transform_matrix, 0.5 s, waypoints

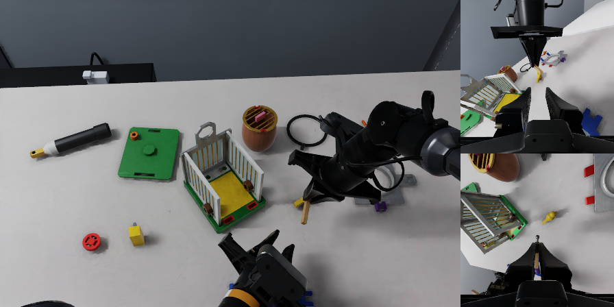R 336 -150 108, 11 38 -92, -30 -87 -39, 7. L 252 -84 92, 80 -53 -30, -61 -68 -42, 27. Camera -8 16 719, 59 -4 -81, -6 -100 0
right matrix: 0.949 -0.297 0.110 0.336 -0.316 -0.871 0.377 -0.150 -0.017 -0.392 -0.920 0.108; gripper: 0.007
left matrix: -0.021 -0.605 0.796 0.252 -0.513 -0.677 -0.528 -0.084 0.858 -0.419 -0.296 0.092; gripper: 0.027

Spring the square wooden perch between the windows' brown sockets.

right matrix: 0.855 -0.516 0.052 0.328 -0.478 -0.745 0.465 -0.144 -0.201 -0.423 -0.884 0.086; gripper: 0.000
left matrix: -0.035 -0.603 0.797 0.252 -0.512 -0.674 -0.533 -0.086 0.858 -0.427 -0.285 0.093; gripper: 0.026
